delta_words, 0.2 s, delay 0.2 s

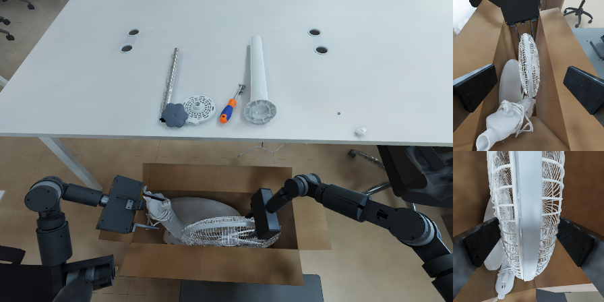R 82 900 188, -36 92 -17, 9 -15 -98, 67. L -237 733 195, 78 62 -6, -9 1 -100, 86. Camera 1331, -1 86 51, 100 1 0

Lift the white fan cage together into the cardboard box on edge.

R near 1 cw 1 open 19 L right 0 tipaway 0
